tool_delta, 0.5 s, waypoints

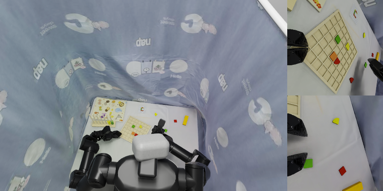R 155 1390 523, 24 79 57, 89 5 -45, 38. L -185 1423 479, 74 61 28, 35 1 -94, 0. Camera 1438, 1 85 52, 100 -1 0

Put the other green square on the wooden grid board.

R508549519496503496501 L495501501500499499500
